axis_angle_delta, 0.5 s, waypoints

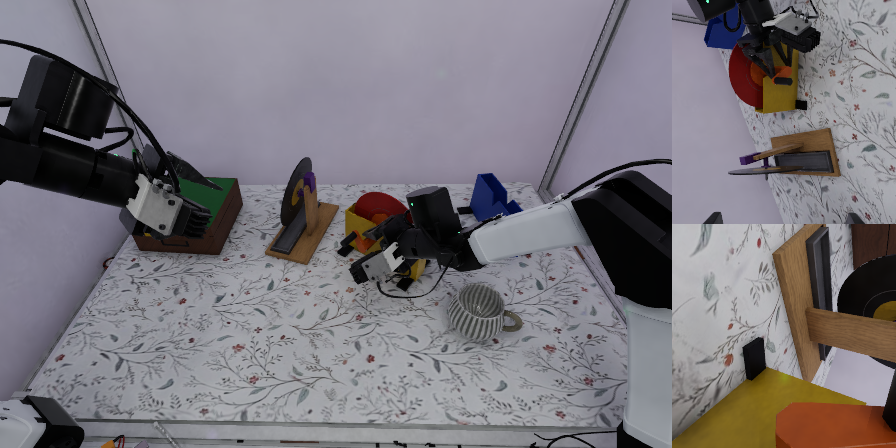R 419 -56 96, 57 62 -54, 33 42 84, 49. L 235 189 341, 41 -65 -64, -54 39 -74, 55. Camera -166 -6 654, 76 3 -65, 3 -100 -2

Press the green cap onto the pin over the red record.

right position: -4.9 -5.1 6.0; rotation: 0.58 0.79 -0.19 9.8; gripper: 5.0
left position: 0.0 0.0 0.0; rotation: 0.16 -0.95 0.27 0.6; gripper: 5.6
